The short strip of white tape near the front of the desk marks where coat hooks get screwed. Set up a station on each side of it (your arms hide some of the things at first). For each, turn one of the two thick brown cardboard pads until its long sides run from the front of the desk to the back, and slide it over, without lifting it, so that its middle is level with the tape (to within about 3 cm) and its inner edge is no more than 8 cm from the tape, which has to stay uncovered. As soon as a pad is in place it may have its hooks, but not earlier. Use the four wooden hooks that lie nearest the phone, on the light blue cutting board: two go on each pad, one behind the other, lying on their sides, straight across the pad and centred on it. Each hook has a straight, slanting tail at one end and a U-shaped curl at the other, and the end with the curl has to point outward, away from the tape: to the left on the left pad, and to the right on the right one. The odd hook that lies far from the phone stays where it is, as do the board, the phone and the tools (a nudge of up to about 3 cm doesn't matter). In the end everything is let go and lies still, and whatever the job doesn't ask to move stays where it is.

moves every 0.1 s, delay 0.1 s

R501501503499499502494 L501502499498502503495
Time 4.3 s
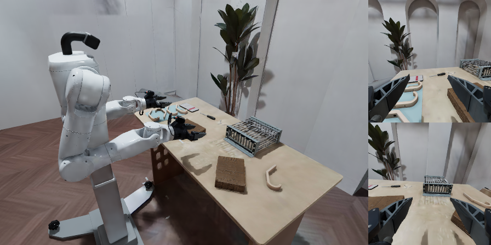C529 R519637471584520551553493415089e398628397 L474634564588506546546503411088e349630493

R502503505497498505494 L501504498496504507494
R504503510495496509483 L502503496494508514481
R506503514494494511486 L503504495493512519484
R509502519492493513474 L505501496494513521475
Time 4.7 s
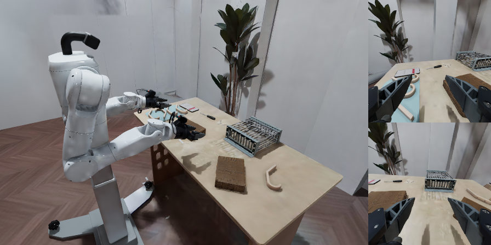C529 R520640473579533552557495418074e403629398 L474638561589525537538501407073e349630498

R510504522489493515480 L505501496494514523482
R512504527490494515473 L507500495496515523476
R514506530492494512483 L508500497498515522484
R510501520495496507491 L506497503500509512491
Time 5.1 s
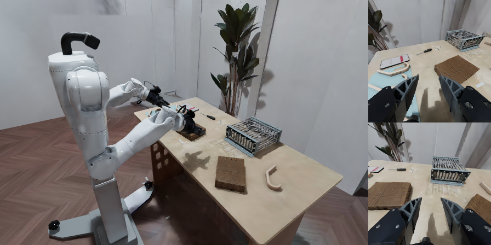C529 R523644481564556552565497424040e421631403 L476642556581558513517499401043e354628518

R510505522494499507489e582474464 L503502508504508513488e497453586
R513514530490500510490e595466476 L504513496502513517489
R518522539486500512485e595463504 L504516501504516520486e522433581
R524527542485501513490e585464528 L507508514507515517491
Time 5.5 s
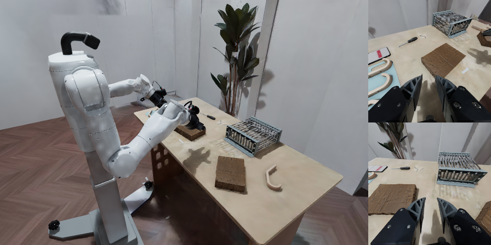C529 R525646492556564552567502426024e442627402 L478650547567574495498496400026e358613547

R527524543486502512487e568466546 L514503511507515514486
R527514542489502508492 L517502504507515513490
R519510539493501506493 L520498502507514511491
R513510535495501506500 L522497500507514510495
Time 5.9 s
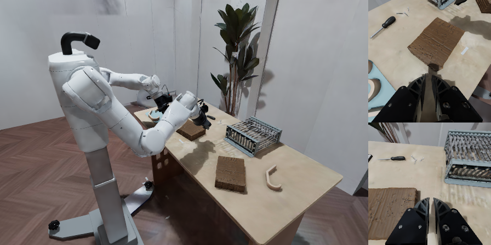C529 R533656508546580539565500424008e465616416 L478659545543589487475498403010e372594564

R509507524496500505494e519477529 L521494498505511506492
R507504517497500504500e517478518 L518492498504508503500
R508500506 L509496499502504502500
R504499503 L505498500e507492501
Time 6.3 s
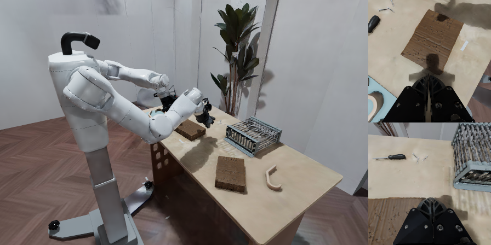C529 R536660517540585534565501424000e471608427 L483660543531594486462499408000e386584566

R500499502 L503498501
L502498501
L501498500
hold
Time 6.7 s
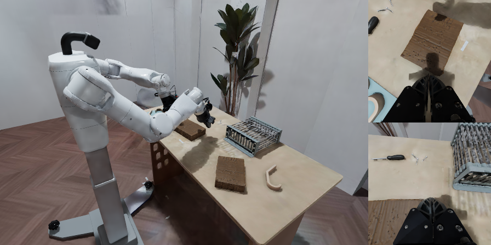C529 R537660517540585534564500424000e471608428 L483660543531594487461500408000e388583566

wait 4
R499504500 L500503501
R499507500 L500507501
R498514499 L499514501
R498520499e506495494 L497521500
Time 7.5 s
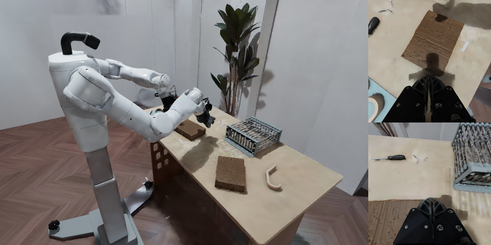C529 R537660518540585535565500424000e472607428 L484661544532594487461500408000e388583566

R495524500e506494494 L498523499e504497499
R499520499499499498500 L499522497e506496499
R498512510501494498500 L501509494500500498500
R497508516501490498500 L498503489
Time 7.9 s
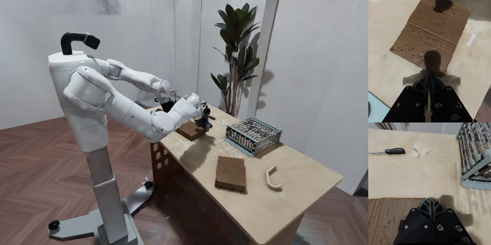C529 R534668520540584536566501425000e473606428 L483669543531594487461500408000e389583565

R499502522502486497500 L488504483499502499500
R498500528503483496500 L484503484499502499500e490494505
R495499529503482496500 L483501483499502498500e489492506
R493499529503482497500 L486497486500502498500
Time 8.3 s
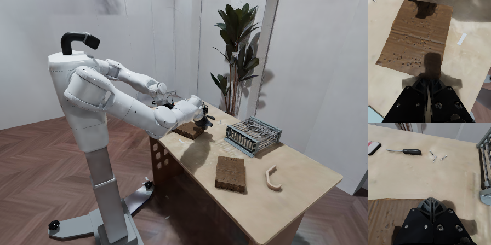C529 R533670530534581548581501441000e475602431 L479670536533593485459500409000e386584566

R490499529504482497500 L487497485499502498500
R486499528503482497500 L485501482499502498500
R481500526502482498500 L484501481499502498500
R478500525501482499500 L485501480498502498500e492496503
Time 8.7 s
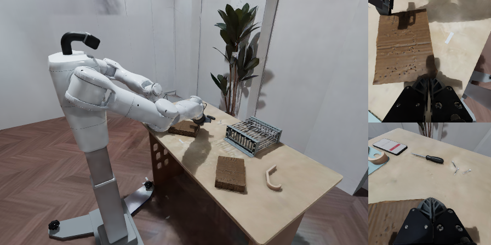C529 R527669542522577560593501464000e476597437 L474669529536592483456501410000e382583567

R475501522499483500500 L486501481498502498500e494495503
R472500520497483500500 L489498482
R469499517496483500500 L490498480499502498500
R466500515496483499500 L489500477499502498500
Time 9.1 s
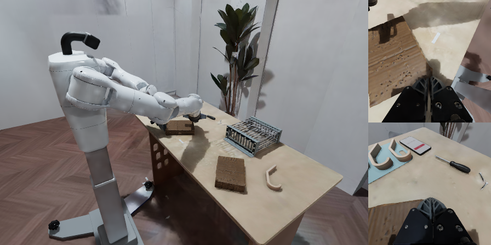C529 R516669551506578562599501489000e475592445 L469669521538590480454500411000e380583568

R465500510496484499500 L489501478499502498500
R463500507496484500500 L489502476498502498500
R466500504497486499500 L492502479e503500500
R469500502497487499500 L492502480499501500500e506499499
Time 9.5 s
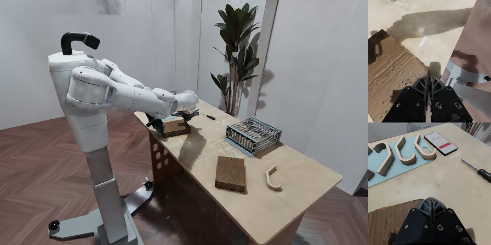C529 R502669554493581558599500511000e474590450 L465669512540589478452500412000e378584568

R477500500498491500500 L498498485499502499500
R488500500498495499500 L500498489
R495495501499497500500 L497495494
R502490502 L495490495
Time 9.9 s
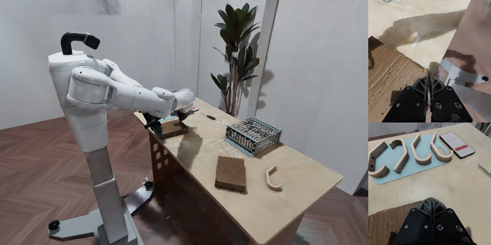C529 R494669555487582555597500522000e474589450 L464668507541588477451500413000e379584568

R510478496500502499514 L495479502500497499514
R514469490499504499507 L496471510500494499506e489484506
R522473471500508500510 L499477526500485499505e484485506
R527483455500513500505 L504485542501478499500
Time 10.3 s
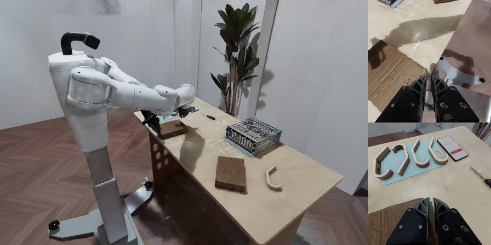C529 R497660552489583554598500519008e478586445 L462660508543588479457499410006e376581569

R531495440499516500516e515514435 L503495550501473499507
R528501437499516501512e507516436 L501502552500471499506
R529503435499516501518 L499506553499470500509
R530503435499516501512 L499506555500470500506
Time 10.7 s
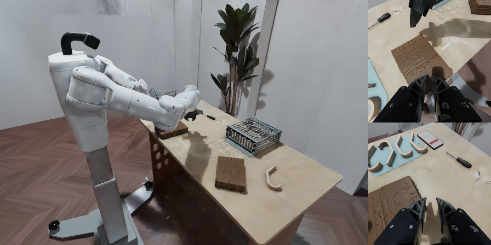C529 R510657530502584554600500497026e484589422 L464657527549587497494500400012e370579570

R530502435499517501516 L500505554500470500508
R531503434498517501510 L500505552500471500505
R530503435498517501515 L501505552500471500507
R531503435498517500510 L501505552500470500505e503511497
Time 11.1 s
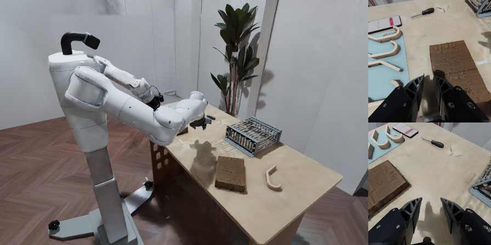C529 R523657504514585551596500473046e482590401 L465659549547586518537500407021e368580570

R531503434498517500515 L502504551501471500508e507513496
R531503433499517501510e490488461 L499509547500471500506
R531503433499517501515e490485465 L501508547500471500506
R532502433498517500510 L503505549500471500500
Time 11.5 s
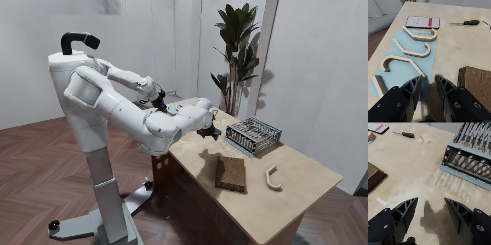C529 R536658479525586545587501451064e478588385 L465660571535586537573500431029e371584568

R531502434498517501514 L504504548500471500500
R532502434498517501510 L505502549501471499500
R533502432498518501512 L506502546501473499500
R533502433498518501507 L506502543501474500500
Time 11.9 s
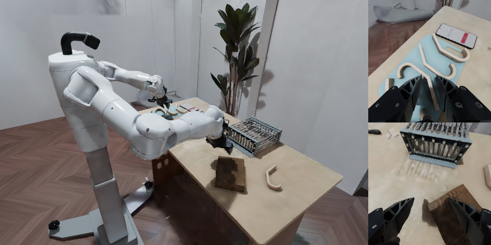C529 R548658453533587537573501432082e474583375 L465661592517585549595500467031e379587567

R533502432498518500505 L506502531501481500500
R532501433499517500500 L506501518500488499500
R532501432499517501500 L504500507500494499500
R532501433499518501500 L502499502
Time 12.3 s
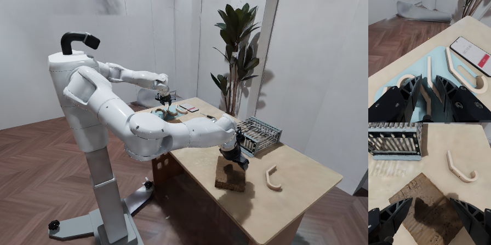C529 R561659428540588527555501416088e472580371 L466662604505585553600500491031e388588564

R531501436499517501500
R530499439499516501500
R523499455500512501500
R515499470500508501500
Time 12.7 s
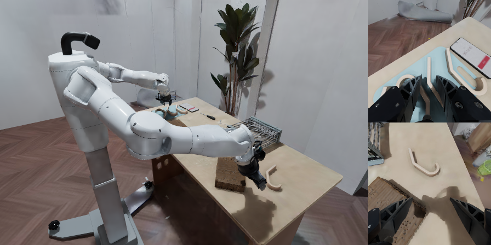C529 R573659403543589516535500406088e473580372 L467662604504585553600500492031e389588564

R507500487500504500500 Le502494502
R502500496 Le502494502
R500500500 L501498502
L500498503
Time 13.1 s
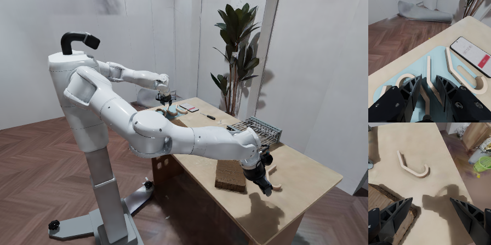C529 R576659398544589514530501405088e474580373 L467662603504585553600500492031e389587564

hold
hold
hold
hold
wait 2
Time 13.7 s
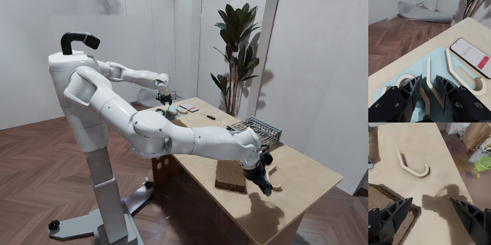C529 R576659398544589514530501405088e474580373 L467661604504585553600500492031e389587564

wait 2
R501505499 L500504501
R502509498 L500507503
R501517498 L499514506500501501500
R501522499 L500520507
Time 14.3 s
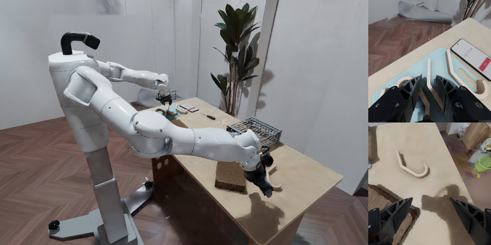C529 R577661397544588515530501405088e475581374 L467663605505585553600499493031e389587564

R498524500 L500522508
R495522500 L501520507
R490516503499494501500 L500514503499501501482
R486510505499488501500 L500509501499501500482
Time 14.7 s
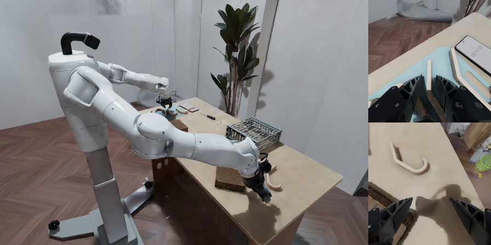C529 R576669398544589515531501405088e475584377 L467670609504585553600500492028e391589562

R485505507499480501500 L501505499500501500481
R485503507499475501500 L500504498500500500490
R485501508499473501500 L501500498500500500491
R487498508499473501500 L500498498500500501492
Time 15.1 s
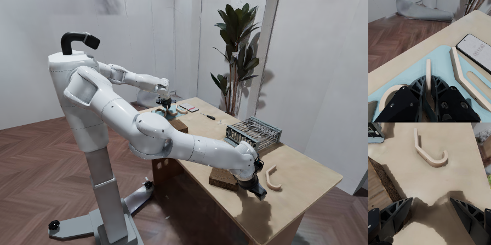C529 R570671402536589527559501419088e475582375 L467671610505585553600499491009e392589562

R486498510499473501500 L500488497500501501492
R485499512499473500500 L501477496
R483499514499473500500 L502470491500508499492
R481499514499473500500 L503468487500514499492
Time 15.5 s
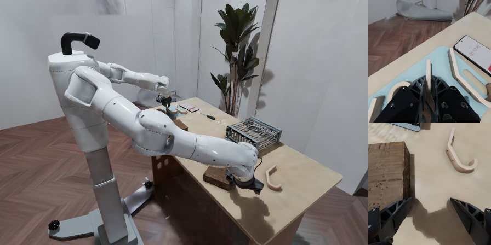C529 R563671407522590538586500449088e476581377 L467666607506585552599500489009e389588563

R481499516499473500500 L501473479501523500492
R480499516499473500500 L501477473501530500492
R480499519500473500500 L500483469501534500492
R480499520500472500500 L499485470501534500492
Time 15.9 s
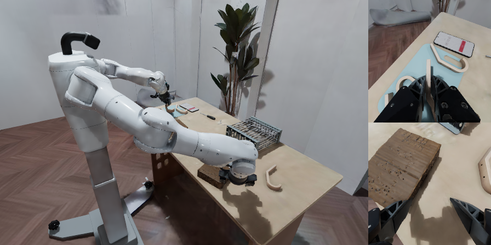C529 R554671413506590543599500487088e478580379 L470656596525585546588500453009e378582568

R480499522499472500500 L499491468500535500492
R480498523499473500500 L500494466500536499492
R479498524500473500500 L499497466501536500492
R478498525500472500500 L500498465501536500492e481497500
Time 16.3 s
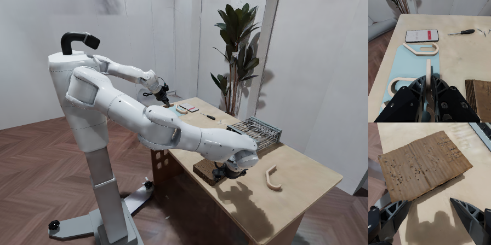C529 R545671421488590541596500527088e480580383 L471654581545585527552499415009e367577570

R480499527500478500500 L501498464501537500492e486498500
R481498529500484500500 L499503462500537501492
R482499530500491500500 L499503462500537501492
R483499531500496500500 L504498465501537499492
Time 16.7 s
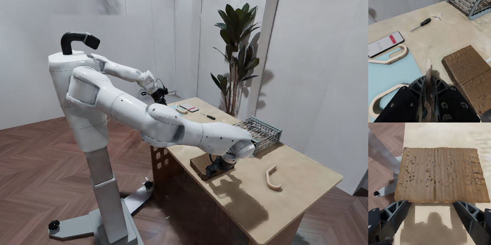C529 R535670433477590536584501554088e481580385 L472654562552585495492499400009e364575571

R484499530 L504498465501537499492
R484498530 L507496464501537499492
R485498530 L508495463501538499492
R485499530 L509495462501538499492
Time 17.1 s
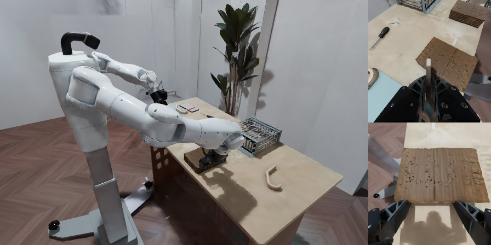C529 R530670443476590536584501554088e481579385 L471654549544585471447499415009e368573571

R484499530e499506502 L509496461501538499492
R483499532e500507504 L509497459500539499492e541505493
R483500532 L508497458500539499492e544507490
R484501529 L506501456500539499492
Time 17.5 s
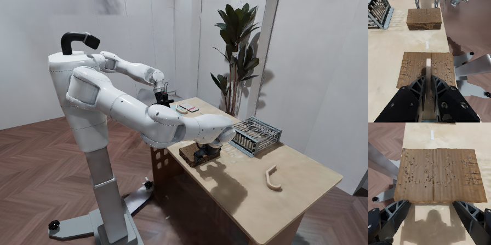C529 R524670455477591535584501554088e481581386 L473653535523585452410500456009e383573569

R488500521 L505502458501538500492
R492500515 L507499460501536499492
R499498503 L507499468500526499492
R504495495 L505500477500518500492
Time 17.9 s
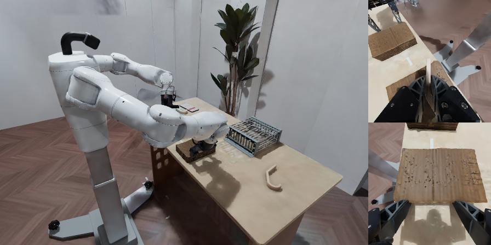C529 R520670462476590536584501555088e482581387 L474653520497585447400500505009e399574564

R514488480 L502501489500509500492
R522483468 L502500494
R531479457
R534477452
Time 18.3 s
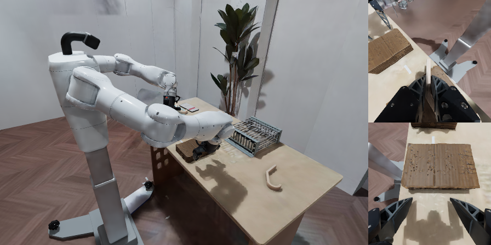C529 R524666453475590535583501556088e481579385 L474653516491584447401500516009e405574561

R535477452 Le503492500
R533479455 Le504491500
R524484468 L503497499
R517488479 L503497499
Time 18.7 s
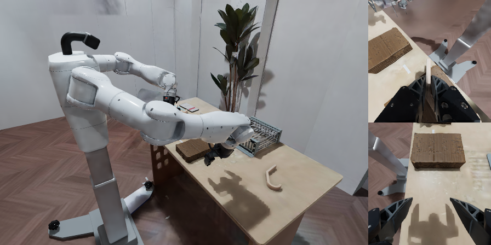C529 R536658435475590535583501555088e481576383 L474654516491585447401500516009e405573561

R508494492 L500500499
R504497498
R501498502
R501498501
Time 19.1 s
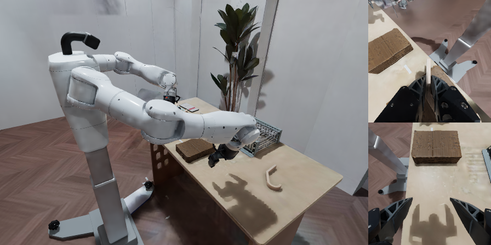C529 R539656431476591535584501555088e482575383 L474653516491585447401500516009e406572561

R501498501
R501498501
R501499502
R501499501
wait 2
L500504499
L500509499
L500516500
